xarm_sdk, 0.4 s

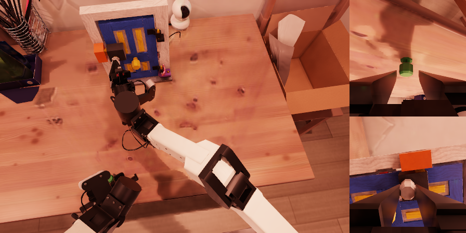R 595 107 183, 98 18 3, -1 -14 99, 24. L 282 179 33, 61 22 -76, -36 93 -1, 39. Camera 152 -4 752, 40 -7 -91, -16 -99 0
right.set_servo_cartesian([595.4, 106.7, 182.9, 88.2, -7.6, 100.4])
right.set_gripper_position(228)
left.set_servo_cartesian([282.1, 179.4, 33.4, -179.4, 40.3, -158.8])
left.set_gripper_position(377)

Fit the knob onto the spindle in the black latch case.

right.set_servo_cartesian([595.3, 106.7, 183.0, 88.2, -7.6, 100.3])
right.set_gripper_position(0)
left.set_servo_cartesian([284.8, 179.0, 23.7, -179.3, 40.1, -159.2])
left.set_gripper_position(320)
